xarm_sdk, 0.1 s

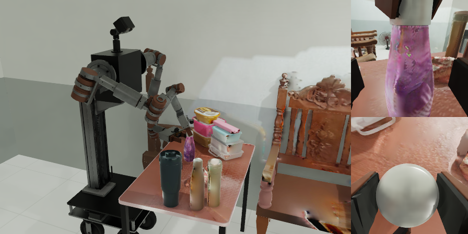R 425 -7 213, 39 16 -91, 39 -92 1, 43. L 381 15 156, 94 -35 -1, -35 -94 1, 72. Camera 949 -1673 949, -32 88 -34, 94 35 0
right.set_servo_cartesian([425.5, -6.5, 213.4, 179.4, -25.0, 23.1])
right.set_gripper_position(510)
left.set_servo_cartesian([380.8, 14.7, 156.2, 143.3, -89.2, 15.9])
left.set_gripper_position(845)

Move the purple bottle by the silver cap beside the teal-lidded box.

right.set_servo_cartesian([426.5, -5.8, 216.6, 179.8, -25.1, 23.1])
right.set_gripper_position(418)
left.set_servo_cartesian([377.6, 15.9, 157.6, 163.9, -88.8, -4.9])
left.set_gripper_position(850)
